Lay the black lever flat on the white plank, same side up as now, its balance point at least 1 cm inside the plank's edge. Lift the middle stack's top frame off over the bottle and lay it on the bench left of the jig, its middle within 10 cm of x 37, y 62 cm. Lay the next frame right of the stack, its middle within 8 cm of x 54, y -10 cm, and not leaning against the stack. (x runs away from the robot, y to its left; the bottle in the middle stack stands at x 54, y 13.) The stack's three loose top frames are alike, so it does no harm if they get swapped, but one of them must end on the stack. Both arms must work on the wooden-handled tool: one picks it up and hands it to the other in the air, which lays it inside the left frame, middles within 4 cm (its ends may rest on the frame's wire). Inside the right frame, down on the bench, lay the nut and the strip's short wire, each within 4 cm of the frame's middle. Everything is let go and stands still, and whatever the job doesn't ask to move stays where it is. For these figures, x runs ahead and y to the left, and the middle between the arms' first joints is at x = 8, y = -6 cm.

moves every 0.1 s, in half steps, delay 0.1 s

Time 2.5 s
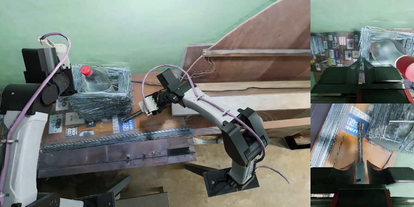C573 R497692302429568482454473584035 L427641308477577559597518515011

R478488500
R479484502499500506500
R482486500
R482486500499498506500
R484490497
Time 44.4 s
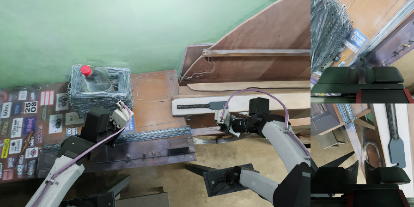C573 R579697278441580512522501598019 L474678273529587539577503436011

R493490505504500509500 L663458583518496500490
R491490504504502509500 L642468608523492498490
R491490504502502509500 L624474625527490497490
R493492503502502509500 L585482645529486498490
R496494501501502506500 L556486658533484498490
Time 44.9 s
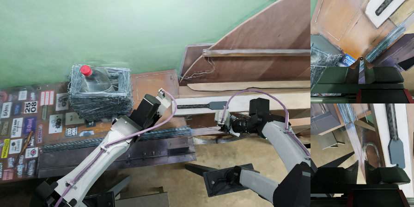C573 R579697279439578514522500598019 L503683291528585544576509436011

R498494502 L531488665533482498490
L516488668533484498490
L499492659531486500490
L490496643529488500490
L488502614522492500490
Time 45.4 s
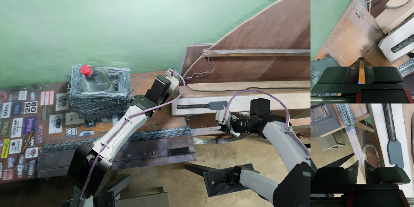C573 R578696279437577514522500598019 L508693319523580556581516444011

L488506593518496500490
L489486567515498499490
L495464548515500497490
L503444537515500495490
L504444531515500495490
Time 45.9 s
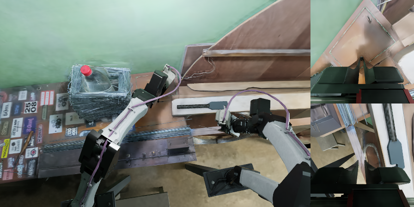C573 R578696279437577514522500598019 L506701327521579557582518445011

L504446531515500497490
L504446531515500497490
L503452527513500496490
L497466518509498498490
L496478509
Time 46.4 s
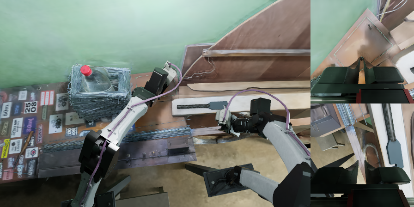C573 R578696279437577514522500598019 L507697330522576561582520446011

L499480506
L501480504
L502482502
L502484502
L502484502
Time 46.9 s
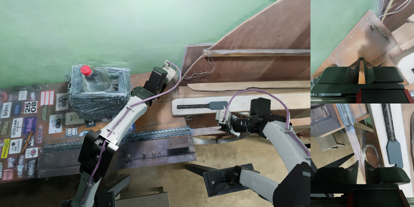C573 R578696279437577514522500598019 L506696331521576562582520446011

L502486500
L502486500
L502488500
L502490500
L502494500
L500498498
L500500498
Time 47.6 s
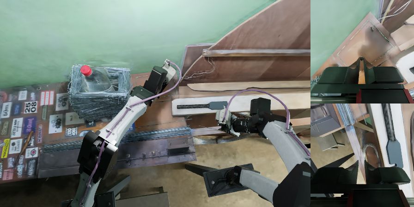C573 R578696279438577514522500598019 L506694331522575562582521447011

hold
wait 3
R500516498 L504516501
R499530496500498500500 L505528503
R498544491 L505540503
R496554479 L500554498
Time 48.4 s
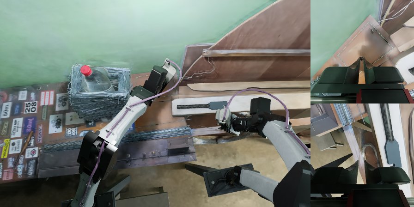C573 R579698281438577516522497598019 L507693332523573565582521447011

R494546476494498501500 L497562493493500503490
R494536476494498501500 L492572488489500506490
R496526481 L489576482486500507490
R496526481 L489576482486500507490
R496522481 L490578480486500507490
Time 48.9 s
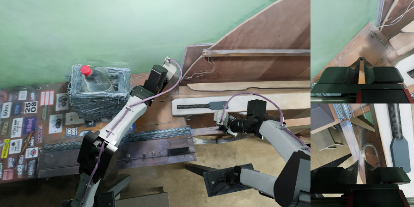C573 R579703280438577515521498598019 L508692334524570567583521448011

R494518480 L490578480486500507490
R496516481 L490576480484500509490
R495514483 L489574482484500507490
R495514483 L491568484486500507490
R495514483 L493556484489500506490
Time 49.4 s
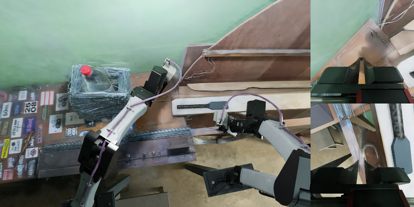C573 R579704280438577515521498598019 L508695333524572566583521448011

R495512485 L496534489493500503490
R498506491 L499510496
R497504493
R497504493
R497504493500500500481 L500500500500500500514
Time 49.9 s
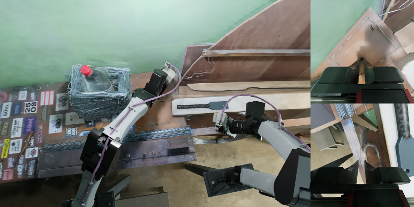C573 R579705279438577514521500598019 L507701332522575563582521447011

R497504493500498500481 L500500500500500500513
R501504496500498500493 L500494498500500500511
R501504496 L503492496
R501506496 L503472496
R501506496 L503450496
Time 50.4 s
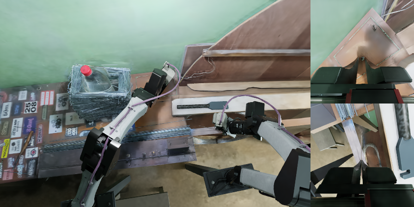C573 R578705279437576514521499598001 L506701332520574564583522448023

R502490498 L510422480
R504476501 L519398467505502495500
R503456505500500498500 L521374433504504493500
R507438518507502495500 L523354405502508490500
R509420536513502496500 L512352376498510489500
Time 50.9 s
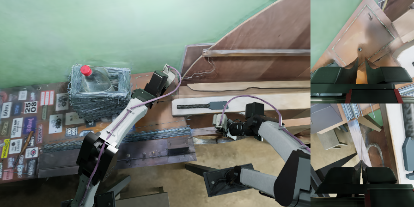C573 R578703275437577509520504598001 L504696322518581556581520445023

R509412538513502498500 L502364358492512488500
R509414545511502498500 L477384351486514489500
R510416551511502498500 L458400351484514487500
R508440544511502498500 L428412370489506484500
R504462531510502500500 L405422383494496480500
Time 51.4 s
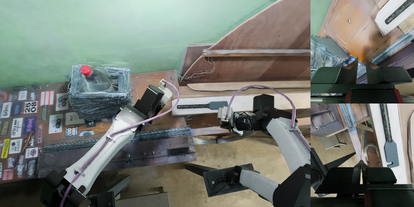C573 R579689281438577512520501598001 L496677289522588542577511438023

R501478515 L383434403498490481500
R501478515 L363444420499486484500
R501478515 L378454437501488486500
R501478515 L398462447501496486500
R501482515 L447470469504504489500
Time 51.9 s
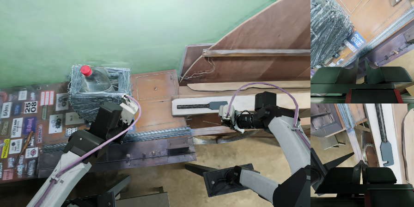C573 R580688282438577513520500598001 L468670271522589540586502448023

R500486508 L482476486505508493500
R499490504 L505480495505510495500
R497492504 L507480495505508495500
R498496502 L507480497507506495500
L506480499507506495500
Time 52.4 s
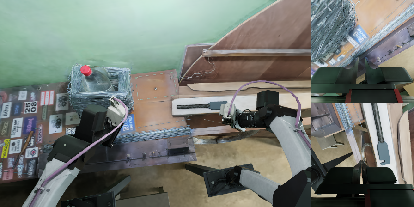C573 R580686283438577514521498598001 L465669270524588540585500448023

L504482499507504497500
L502486498505504497500
L502492500
L500496500
hold
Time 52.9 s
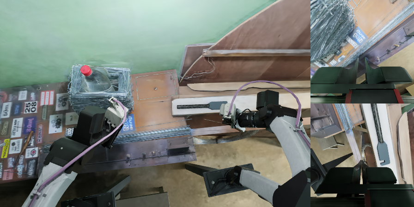C573 R580686283438577514521498598001 L466667269527587541584500446023

hold
R475490524502500498500
R452482548507500497500
R419470578509502498500
R403466589507506497500
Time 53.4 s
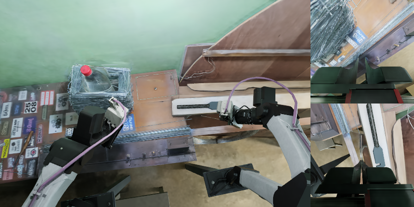C573 R573682291438576519518491598001 L466667269527587541584500445023

R394472593502510498500
R395486589497512495500
R391504586495514493500
R389514588498514491500
R386532581498514491500
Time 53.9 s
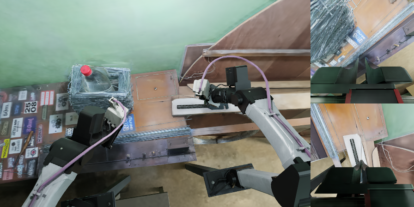C573 R547675311436573525517482597001 L466667269527587542584500445023

R386544579498514491500
R386556573498512489500
R384564571500512490500
R395570565502512490500
R407576559502510490500
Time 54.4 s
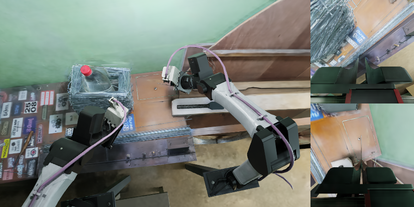C573 R524681326437573527519480596001 L466667269527587542584500445023

R438582545502510492500
R458584535502508492500
R482580519500508492500
R489572512500506492500
R495556503499504494500
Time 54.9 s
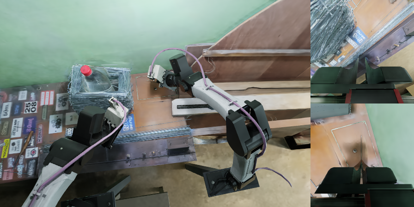C573 R512694334439573530522479595001 L466667269527587542584500445023

R496550497500502492500
R499544494498502491500
R502546492496502491500
R502544492496502491500
R502542492498502491500
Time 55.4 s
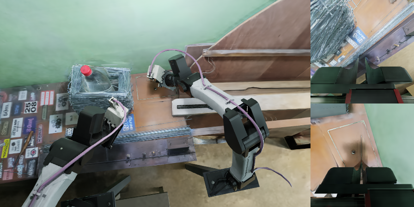C573 R512695335439573531522478595001 L466667269527587542584500445023

R502540492498502491500
R502540492498502491500
R502536490497502493500
R504526493497502495500
R505514495
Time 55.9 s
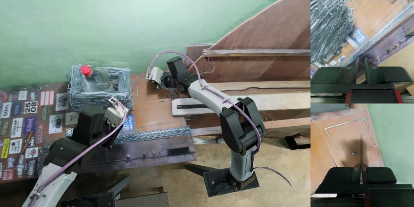C573 R512699334441574531522478595001 L466667269527587542584500445023

R503508496
R501504496
hold
hold
hold
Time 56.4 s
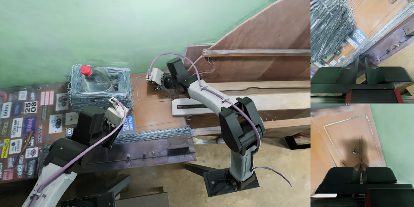C573 R512700334442575531523479595001 L466667269527587542584500445023

R500500500500498500514
R500500500500498500514
R500494500500498500510
R500490500
R500468500
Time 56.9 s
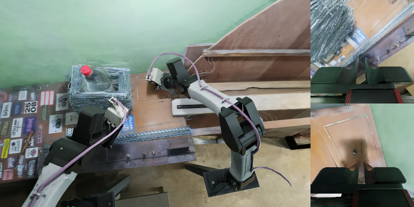C573 R512700333442575530523479595014 L466667269527587542584500445023

R498446502
R509418498
R520394494509500506500
R536364483513498509500
R551352471511498508500
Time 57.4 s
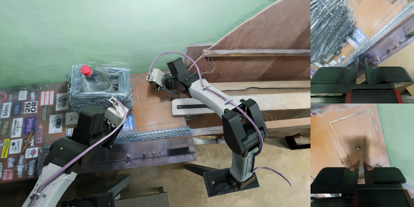C573 R515696329444579526522484596014 L466667269527587541584500445023

R566360454502496509500
R572372445498492512500
R566390444496490511500
R555398450498490512500
R529426469504490513500
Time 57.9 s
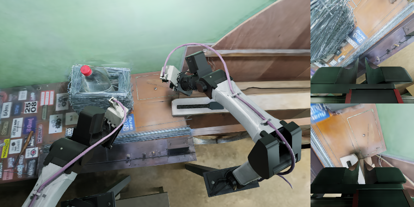C573 R529676317444580521522490597014 L466667269527587541584500445023

R511446488508492512500
R503464496506492509500
R503472496505494507500
R505472497505496505500
R504472499505496505500
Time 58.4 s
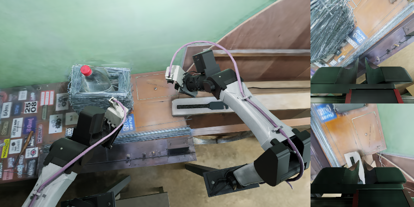C573 R531671315441579519520491598014 L466667269527587541584500445023

R504472501505498505500
R502476502507498505500
R500482502
R498492502
hold
